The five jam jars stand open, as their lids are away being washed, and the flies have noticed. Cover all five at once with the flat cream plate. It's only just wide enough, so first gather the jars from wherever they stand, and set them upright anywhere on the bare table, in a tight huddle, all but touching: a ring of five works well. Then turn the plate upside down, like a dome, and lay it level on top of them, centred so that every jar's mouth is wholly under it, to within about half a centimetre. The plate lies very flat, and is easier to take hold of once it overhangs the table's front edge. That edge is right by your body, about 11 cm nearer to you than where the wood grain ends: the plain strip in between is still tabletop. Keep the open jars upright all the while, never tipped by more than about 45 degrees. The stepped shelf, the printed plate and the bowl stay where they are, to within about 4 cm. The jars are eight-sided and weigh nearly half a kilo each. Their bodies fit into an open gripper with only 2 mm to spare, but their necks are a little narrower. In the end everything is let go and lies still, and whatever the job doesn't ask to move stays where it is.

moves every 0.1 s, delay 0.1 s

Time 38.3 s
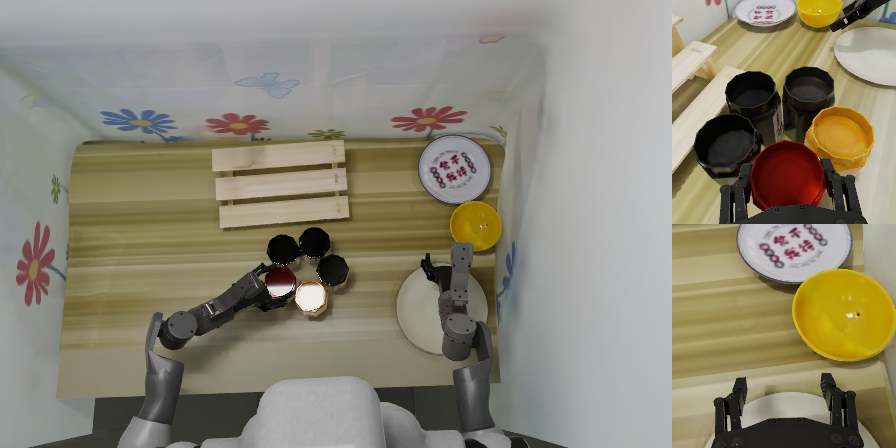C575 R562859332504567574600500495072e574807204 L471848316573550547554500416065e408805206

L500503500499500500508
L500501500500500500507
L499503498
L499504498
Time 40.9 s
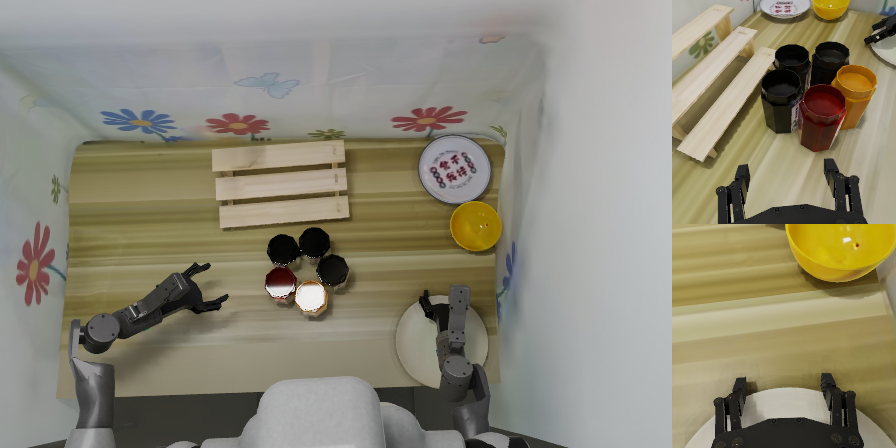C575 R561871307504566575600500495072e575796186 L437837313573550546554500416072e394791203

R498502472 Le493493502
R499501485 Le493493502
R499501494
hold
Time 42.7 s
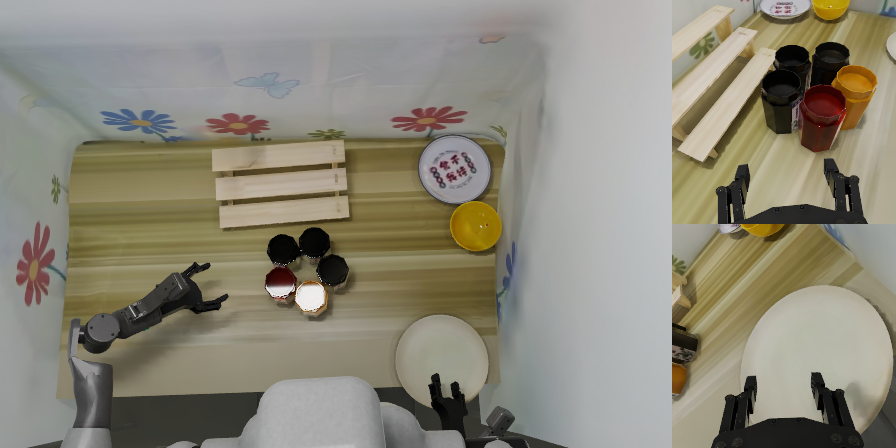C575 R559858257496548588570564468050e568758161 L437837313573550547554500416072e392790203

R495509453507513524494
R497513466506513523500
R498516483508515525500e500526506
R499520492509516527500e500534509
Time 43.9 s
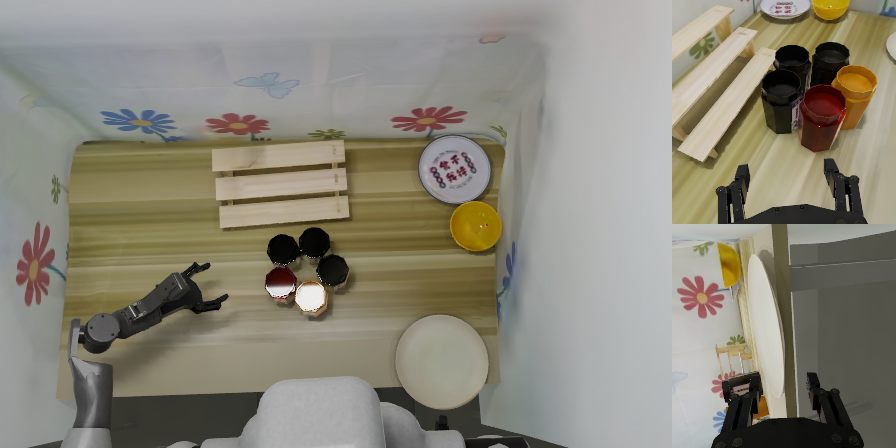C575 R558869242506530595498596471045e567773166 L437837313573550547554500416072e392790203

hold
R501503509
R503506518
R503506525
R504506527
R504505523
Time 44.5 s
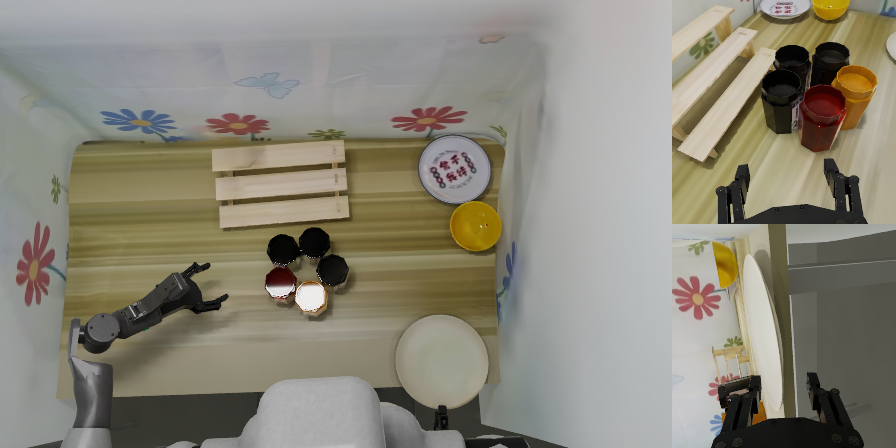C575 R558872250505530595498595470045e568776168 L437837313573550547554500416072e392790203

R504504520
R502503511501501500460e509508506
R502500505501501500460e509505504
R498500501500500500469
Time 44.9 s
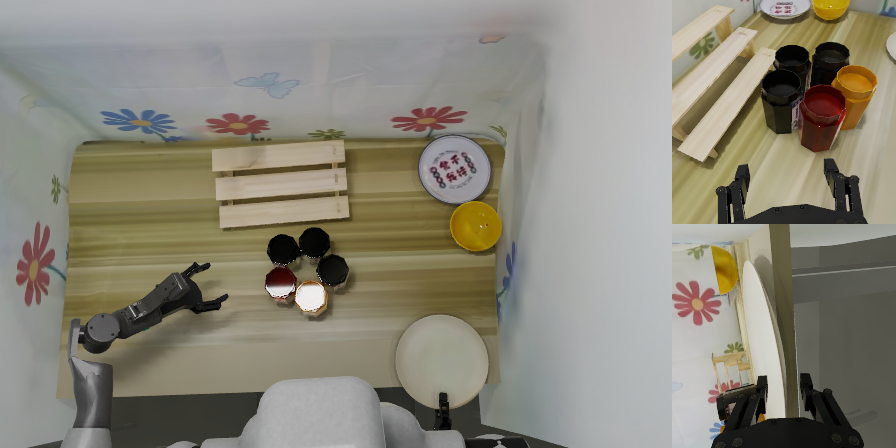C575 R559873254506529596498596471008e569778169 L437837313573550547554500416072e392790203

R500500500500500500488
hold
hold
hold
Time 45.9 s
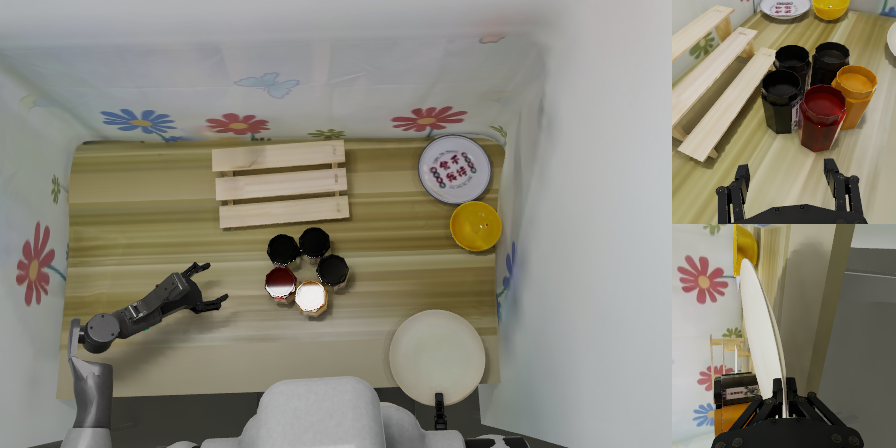C575 R556863258500525597525594475004e573774168 L437837313573550547554500416072e392790203

R488472518505486471497
R488473522507487470497
R488473523508487470497
R488474527510488471497
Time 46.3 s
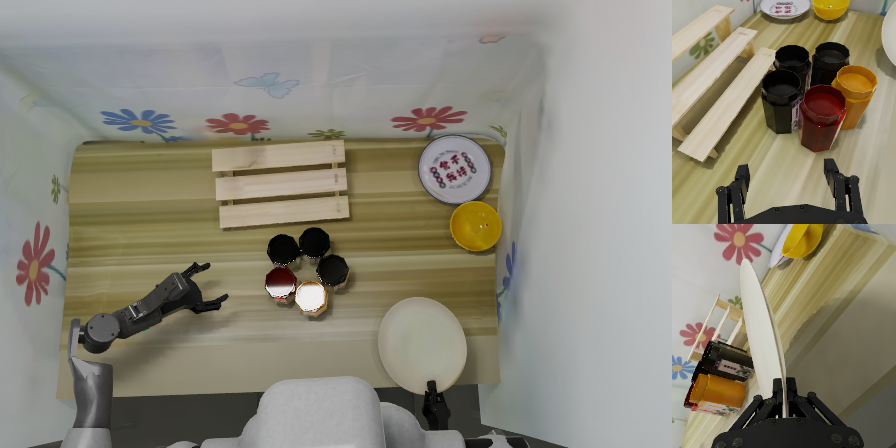C575 R549851266488516598571571497004e577773169 L437837313573550547554500416072e392790203

R489473530512488471497
R490473534514489471497
R491473536515490471497e484513502
R491473540517491472498e482519505
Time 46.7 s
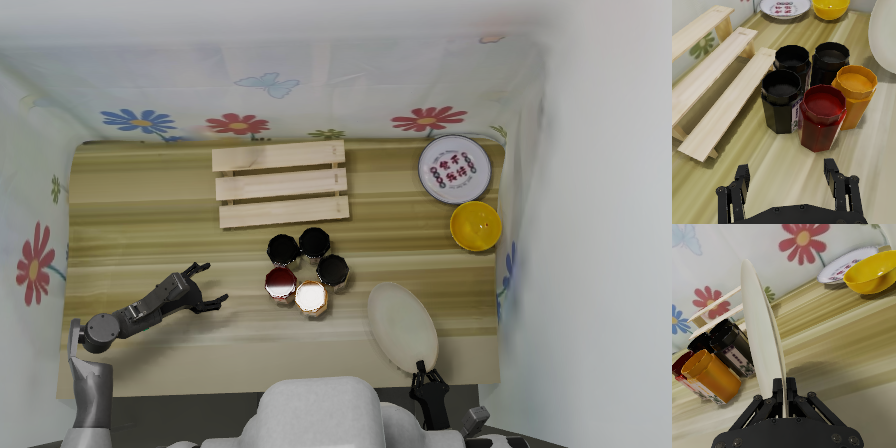C575 R542841279474504596591533524004e576777171 L437837313573550547554500416072e392790203

R492473543519491474498
R490472547521490475498
R488472549523490476498
R486475547524489477498
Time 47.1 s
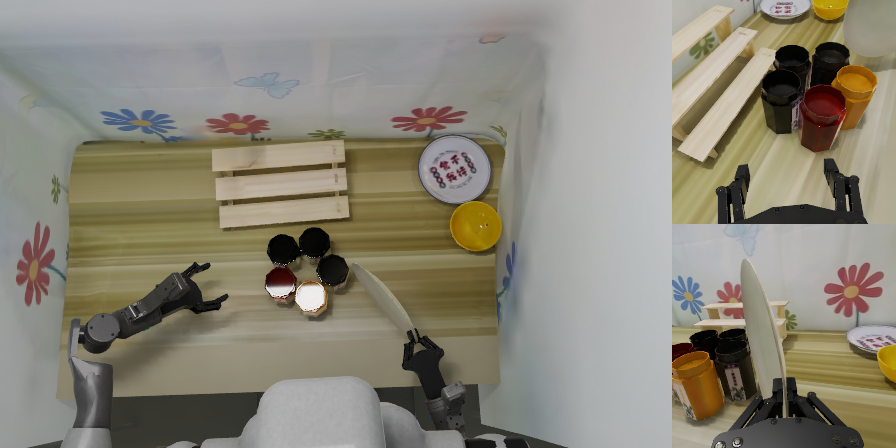C575 R535832296456487589590490543004e572789178 L437837313573550547554500416072e392790203

R485479545524489478498
R481484538525490477498
R477487532525490477498
R474493525524494477498e487526534
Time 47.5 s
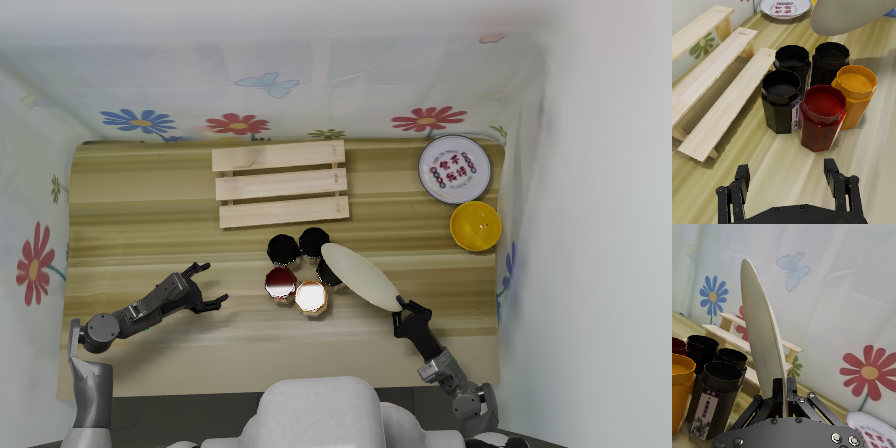C575 R525827308436476573571446545004e566802191 L437837313573550547554500416072e392790203

R472495519525497477498e477521529
R468499511524500477498
R468500509524503477498
R465504505525505476498
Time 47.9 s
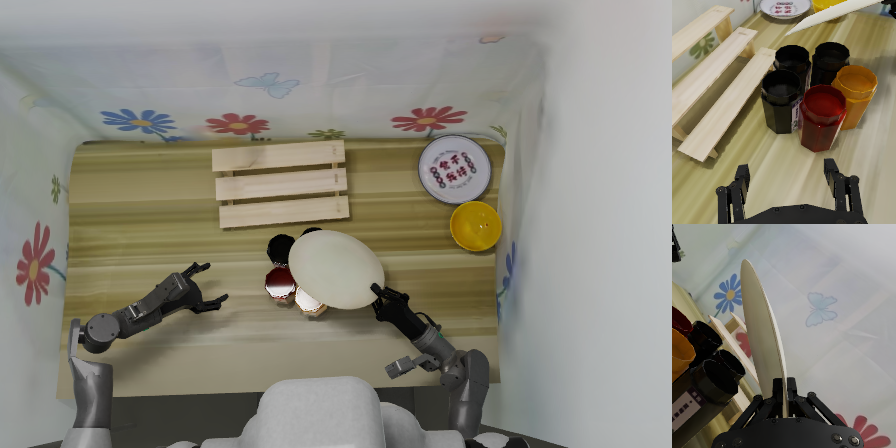C575 R513829311428476565549416524004e559808199 L437837313573550547554500416072e392790203

R459507502527506473498e514501502
R457509498526505474498e529501500
R460507490521501479498
R473511494512500488498
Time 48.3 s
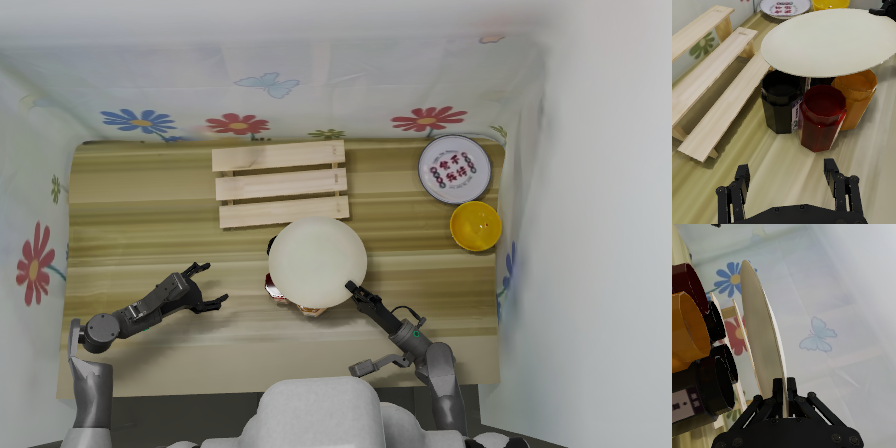C575 R500833311425479563522403494004e560808201 L437837313573550547554500416072e392790203

R482512499508501493498e513503509
R490508501504501496498e513502507
R495502498
hold
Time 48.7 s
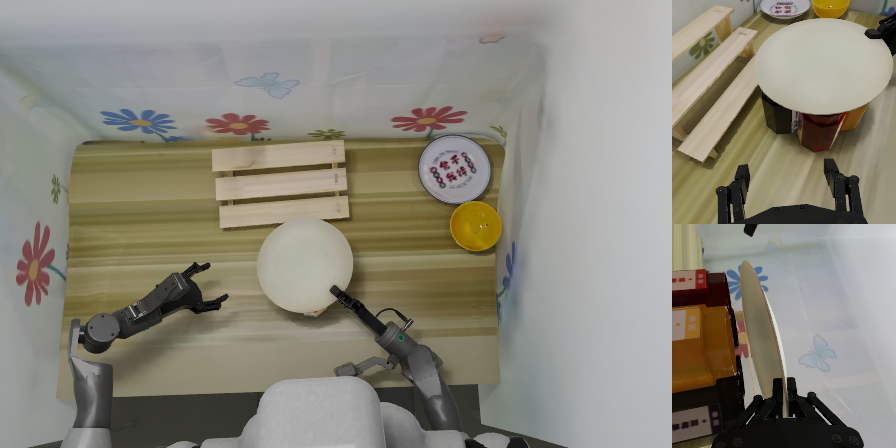C575 R495836311425480563515402487004e563809202 L437837313573550547554500416072e392790203

hold
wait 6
R501505498
R501510496
R500514497
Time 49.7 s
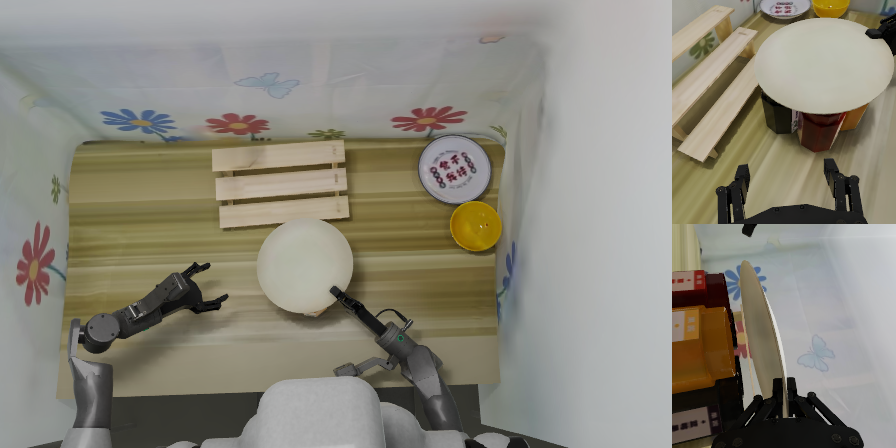C575 R496837310425479563516402486004e564809203 L437837313573550547554500416072e392790203

R500512499e513502508
R500510500500499500514e514502509
R498510498500498500508
R499509500500500500514
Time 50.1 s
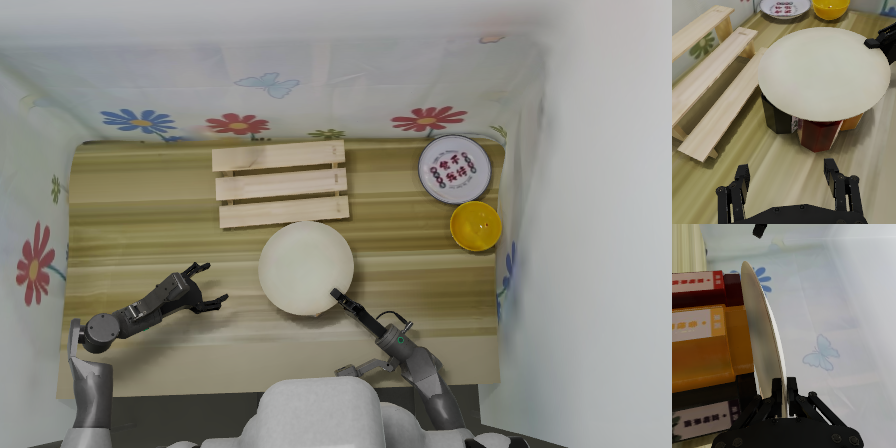C575 R496841310425479562517402486012e567810206 L437837313573550547554500416072e392790203

R500510500499500499508
R499510500499500500515e507502507
R499510500500500500510e508502509
R499507499500499499506
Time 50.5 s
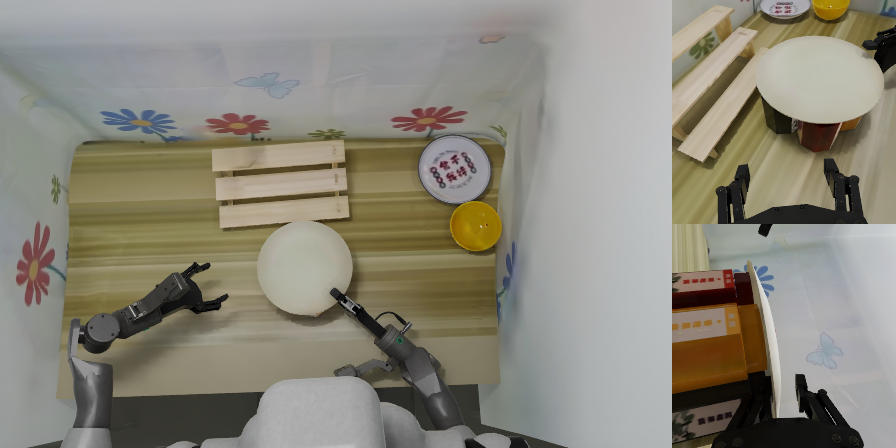C575 R496844310425479563516402486027e568810207 L437837313573550547554500416072e392790203

R499503500
hold
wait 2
R507502494
R513503488
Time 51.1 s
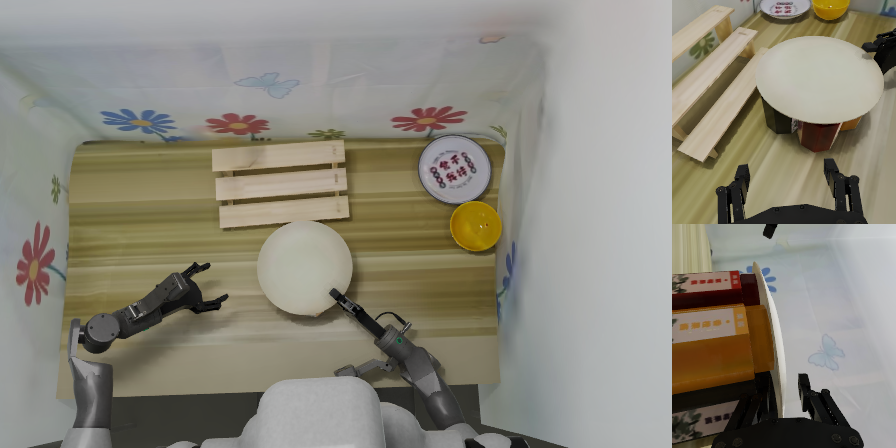C575 R496845309425479562516402486028e570810207 L437837313573550547554500416072e392790203

R519504483
R519503482
R522498481498500499513
R523493479497500497513
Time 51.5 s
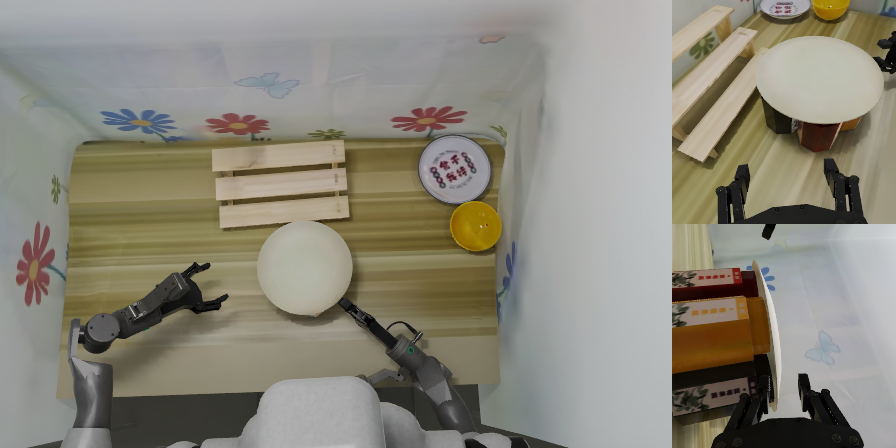C575 R504845303425480562516402487032e575806202 L437837313573550547554500416072e392790203

R527488476496500495531
R529483473496500495524
R523486477497500496524
R516491483497500497513e519479483
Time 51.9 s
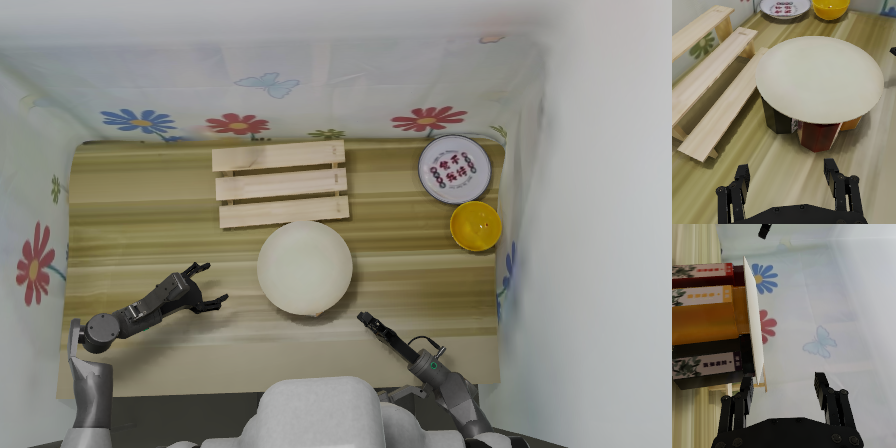C575 R514839294424487563510401491066e582799193 L437837313573550547554500416072e392790203

R509496491498500498507e513488492
R503499496
hold
hold
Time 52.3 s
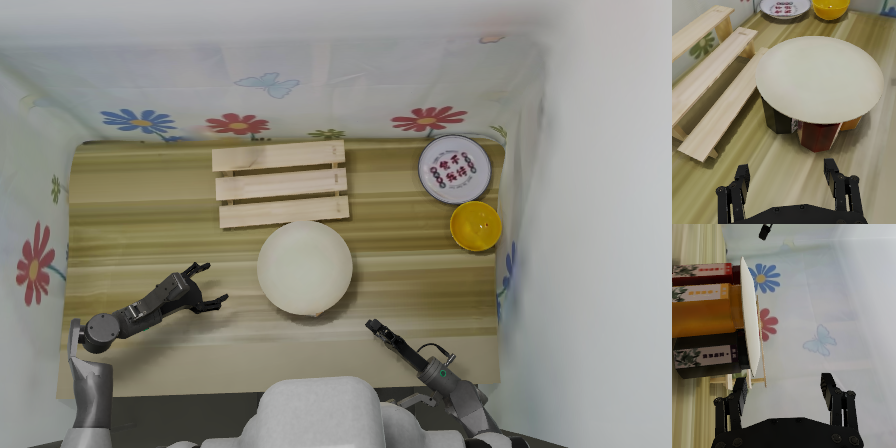C575 R517837292423489563508401493072e586795190 L437837313573550547554500416072e392790203

hold
hold
hold
hold
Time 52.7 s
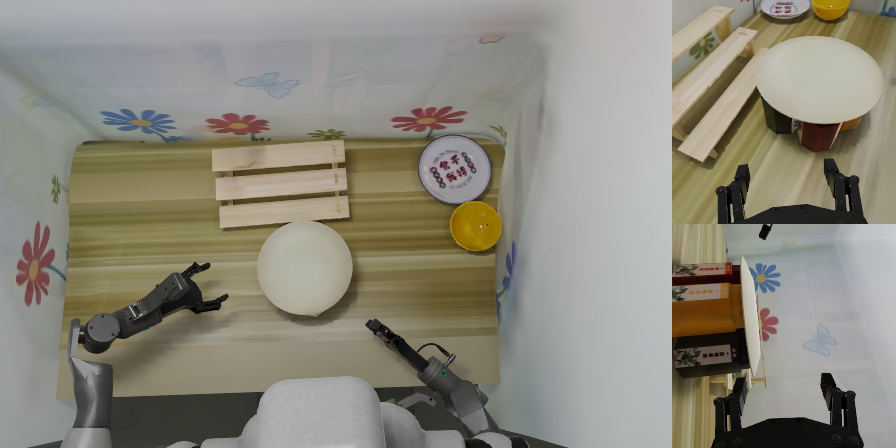C575 R517838292423489563508401493072e586795190 L437837313573550547554500416072e392790203

hold
hold
hold
hold
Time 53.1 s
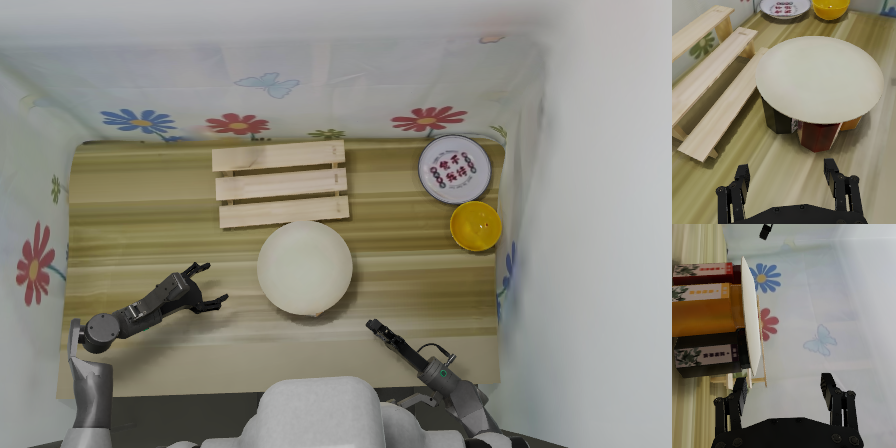C575 R517838292423489563508401493072e586795190 L437837313573550547554500416072e392790203

hold
hold
hold
hold
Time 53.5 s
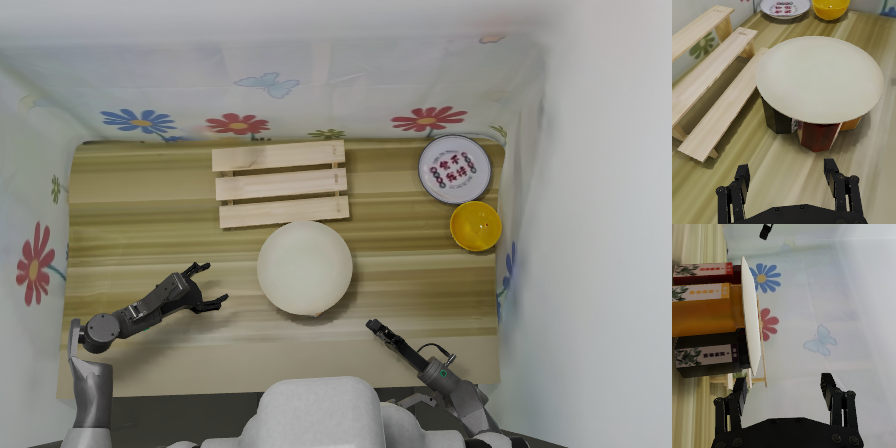C575 R517838292423489563508401493072e586795190 L437837313573550547554500416072e392790203

done
